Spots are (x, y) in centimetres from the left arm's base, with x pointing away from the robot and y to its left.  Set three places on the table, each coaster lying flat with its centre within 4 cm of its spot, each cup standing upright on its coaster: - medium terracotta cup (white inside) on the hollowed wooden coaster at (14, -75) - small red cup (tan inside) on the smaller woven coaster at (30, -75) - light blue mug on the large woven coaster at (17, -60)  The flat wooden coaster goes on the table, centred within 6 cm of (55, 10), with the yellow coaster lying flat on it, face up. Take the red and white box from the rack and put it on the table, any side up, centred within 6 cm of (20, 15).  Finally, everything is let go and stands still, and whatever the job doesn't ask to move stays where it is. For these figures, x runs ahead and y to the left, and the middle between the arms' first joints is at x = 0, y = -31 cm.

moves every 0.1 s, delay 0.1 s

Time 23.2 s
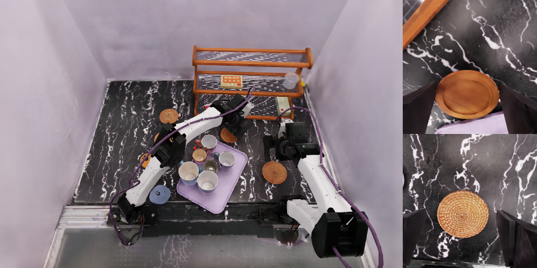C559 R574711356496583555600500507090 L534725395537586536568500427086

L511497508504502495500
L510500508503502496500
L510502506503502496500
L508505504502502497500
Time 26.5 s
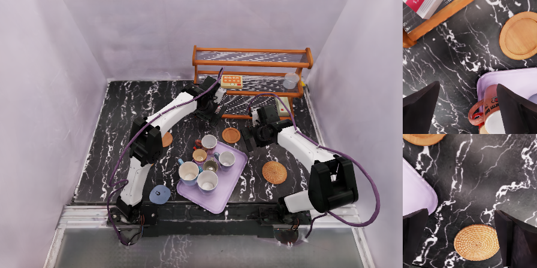C559 R555715371485589543593498536085 L502708399525590536582500442079

R470506526499483498500 L457478498500493498506
R475507519498486498500 L466478501501494497500
R477508517498486498500 L465479502501494497500
R476507517498485498500 L464482500501495497500
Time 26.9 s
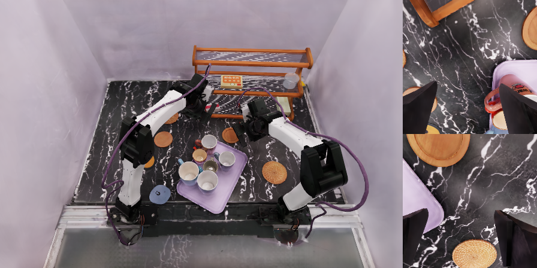C559 R548716378481590539588498547085 L490706399521591536586500449086

R471508521497483498500 L457486498500495498500
R477510513496486498500 L465485500501496498500
R478512510494485497500 L465485502502496498500
R478512510494485496500 L466488501502496498500
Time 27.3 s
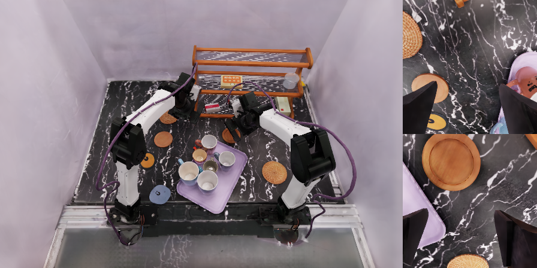C559 R540717386477590536581497558085 L478706399517592534590500456086

R473512515494483496500 L460494498501496499500
R478513509494485497500 L467491502502497498500
R480514506493485497500 L468495504503497498500
R480514506493484496500 L471500504503497498500
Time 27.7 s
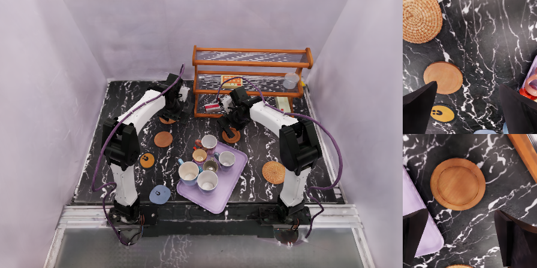C559 R533718392475591532574497567085 L467708397513594532592500462086

R475514512493483496500 L466507502502496498500
R479515506494485497500 L473502504503497498500
R484517500493487497500 L478506506504496498500
R489517496493490497500 L486507507505497498500
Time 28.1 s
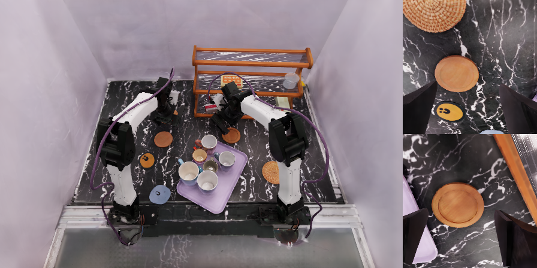C559 R526720398473593526565497576085 L456713396510595529595500468086

R489515500494491498500 L488511506505497498500
R488515500495492498500 L487509508504496498500
R492514496495493498500 L490502510505497498500
R495511493496495498500 L494501510505497499500
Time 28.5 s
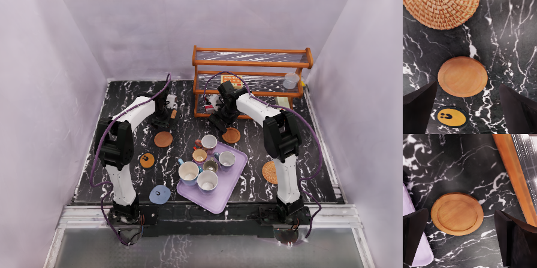C559 R522723400473594521559499581085 L452720396509595529596500471086

R498509492496496499500 L497504508504498499500
R499508493496497499500 L498506506503498499500
R499508493496497499500 L497507506503498499500
R499508494497498499500 L497507506503497500500
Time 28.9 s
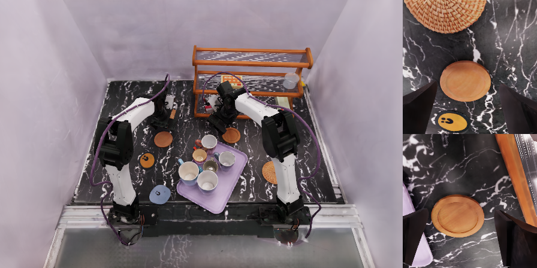C559 R522724400473594520557499582085 L451722397509595530596500472086

R499508494497498499500 L496508505502497500500
R499509493497498499500 L496508505502497500500
R499509493497498499500 L496507505501497500500
R499509493497498499500 L496506505501497500500
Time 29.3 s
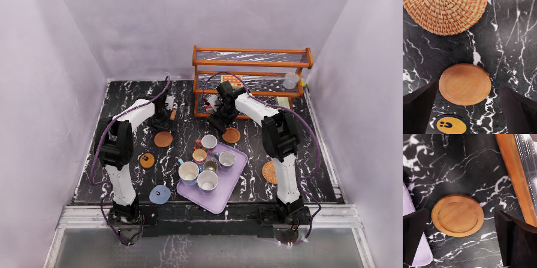C559 R522724400473594520557499582085 L451724397509595531596500473086

R499509493497498499500 L496504505
R499509493497498499500 L496504505
R499509494497498499500 L496505504
R500509494497498499500 L496505504
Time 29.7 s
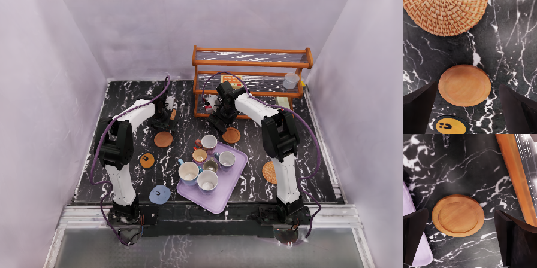C559 R522724400473594520557499582085 L451724397509594532596500473086

R501508495497499499500 L496505504
R502505496 L496505503
R502504496 L496505503
R501504496 L496505503
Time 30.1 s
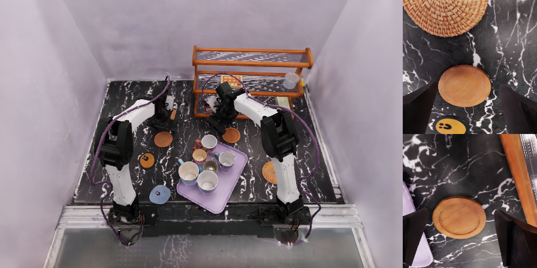C559 R521725400473594519556500583085 L451724397509594532596499473086

R501504496 L496505503
R501504496 L496505503
R501504496 L496504502
R501504496 L497503502
R501504496 L498501501
R501504496
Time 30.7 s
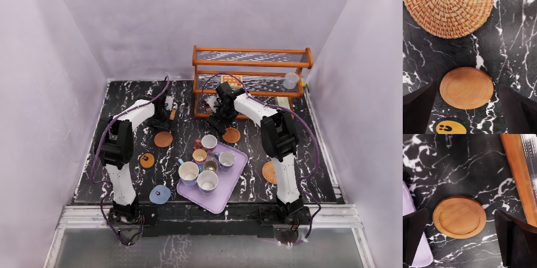C559 R521725400473594518556500583085 L450725398508594532597500475086

R501504497
R502504497
R502503497
R501503497
R501503497
R501502497
R501502497
R501503497
R501503497
R501503497
R495506497
R490509497498499500500
R490511497
R493510499
R496505503 L500506502
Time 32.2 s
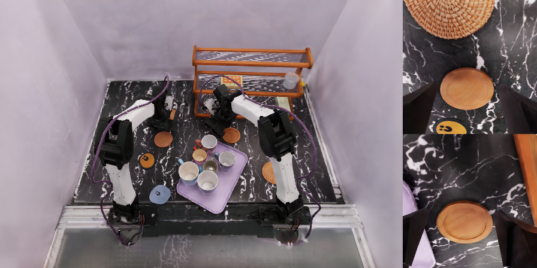C559 R519728398474595515554502584085 L450725398508594532597500475086

R498503505 L500513505
R499505505 L500516504
R499507505 L500516503
R499510504 L500512502
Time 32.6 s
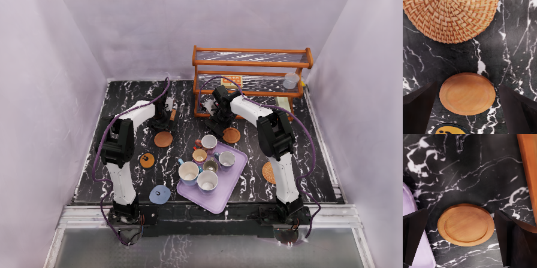C559 R519729398474595515554502584085 L450728399508594532597500475086

R500512502 L501508503
R500513502 L501507504
R500512502 L500509503
R500511502 L500510502
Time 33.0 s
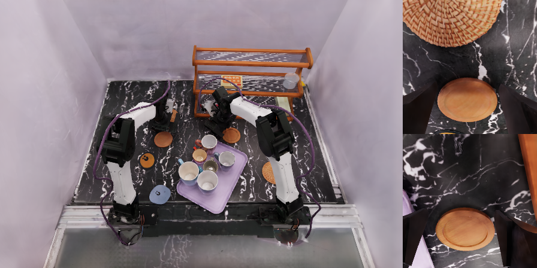C559 R519731398473595515554502584085 L450731399508595532597500476086

R500511502 L500510501
R501510500 L500509499
R502510499 L499509496
R507510494 L497508488
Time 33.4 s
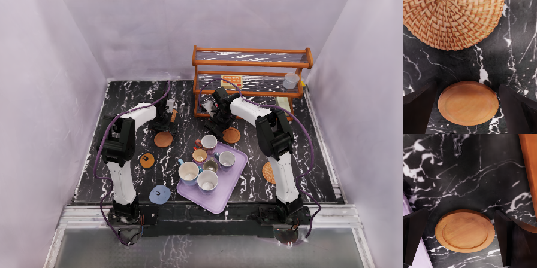C559 R519732398473595515554502584085 L450732399508594533597500476086

R512509490 L495508481
R517509485 L493508473
R521508480498502499500 L492508467496501500500
R519507480496502499500 L492508467493501501500
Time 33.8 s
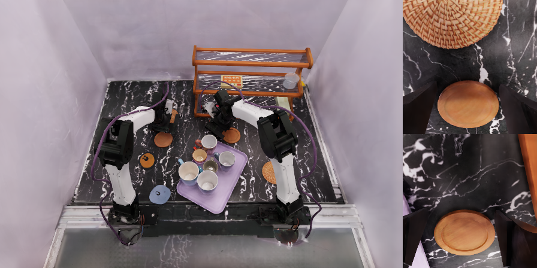C559 R519732398471594519553499585085 L450732399509592538597500476086

R522507480495503498500 L492508465492501502500
R522507483495503498500 L493507467492501502500
R524507482495503497500 L492508465491501502500
R524507481494503497500 L493507465491501502500
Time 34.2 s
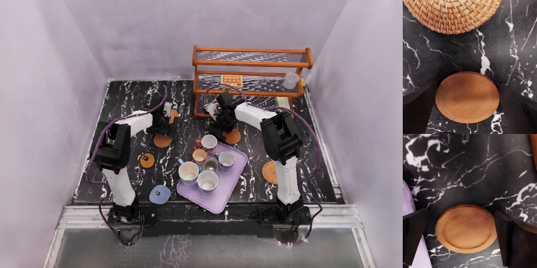C559 R521732395469593520552499585085 L448732395510591540597500476086

R521506484494503497500 L494507470491501502500
R521506484494503497500 L494507473491501502500
R522506484495503497500 L495507476491501502500
R524506482495504497500 L495507477491501502500
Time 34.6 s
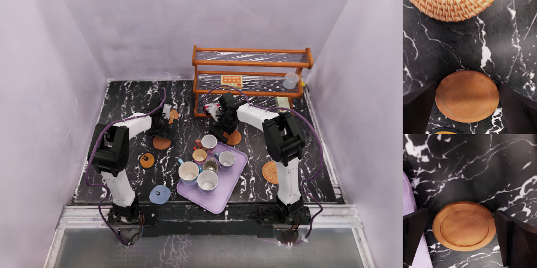C559 R522732393469593520552499585085 L448732392510591540597500476086

R524506483494504497500 L495507477491501502500
R521506485494504497500 L495507477491501502500
R517506487495503497500 L495507477491501502500
R517506487495503497500 L495507477491501502500
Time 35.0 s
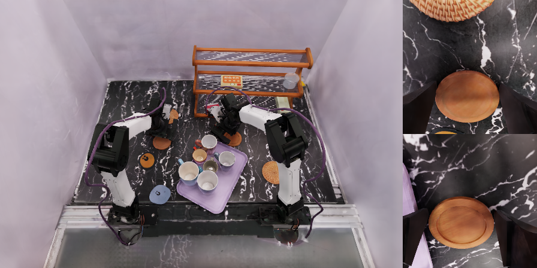C559 R525732392469593520552499585085 L448732392510591540597500476086

R517506487495503497500 L495507477491501502500
R516506488494504497500 L496507478491501502500
R516506488494504497500 L496507479492501502500
R516506488494504497500 L496507481492501501500
